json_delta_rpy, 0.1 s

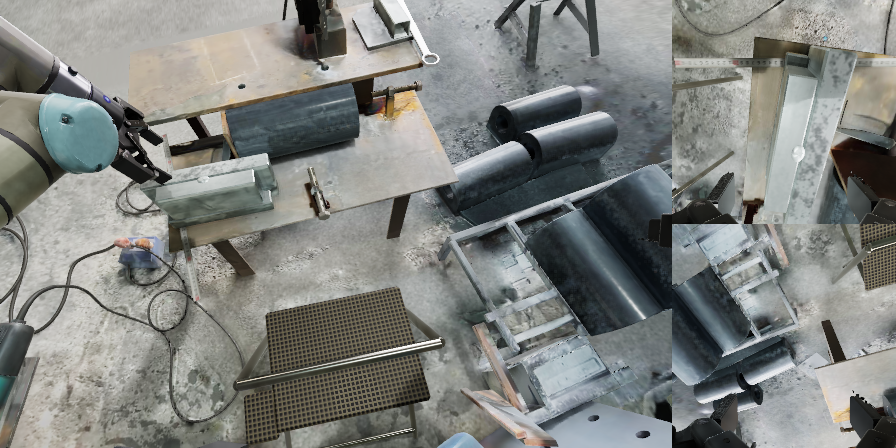R 373 -371 420, 47 -2 -88, 1 100 -1, 87. L 562 327 233, 14 -25 -96, 90 44 2, 87. Camera 206 -56 730, 44 9 -89, 9 -99 -5

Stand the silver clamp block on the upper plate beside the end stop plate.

{"left": {"position": {"x": 6.8, "y": -1.2, "z": -7.2}, "rotation": {"roll": 0.2, "pitch": 0.4, "yaw": -2.2}}}
